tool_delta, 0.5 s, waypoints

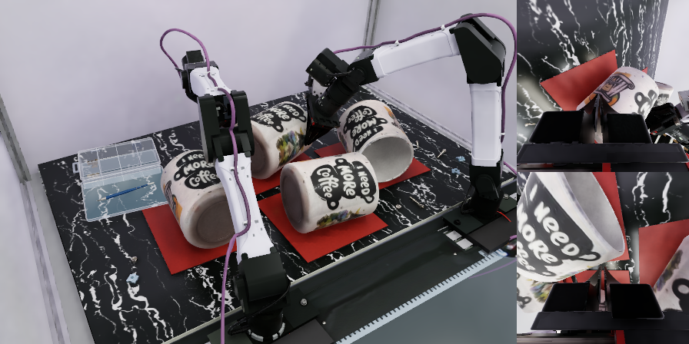R 131 653 1015, -44 84 31, 89 36 29, 0. L -58 649 1087, 41 70 58, 78 -60 18, 0. Camera 752, 0 60 80, 100 0 0

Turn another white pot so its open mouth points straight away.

R490513499494496499500 L507497498501504501500
